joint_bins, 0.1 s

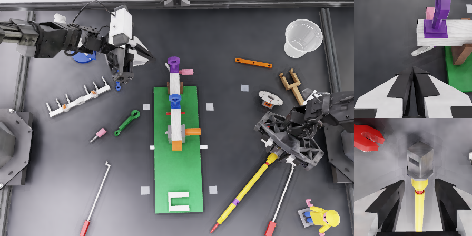R joints -6 -9 60 19 35 112, -25 -236 37, -19 13 -97, -67 -74 3, 31. L joints 43 16 38 -105 35 134, 219 69 68, 2 -82 -58, -100 -3 1, 0. Camera -156 -7 800, 29 1 -96, -1 -100 -1

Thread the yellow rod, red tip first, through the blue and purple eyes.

129 130 128 129 126 127 132 128 128 128 128 128 128 0
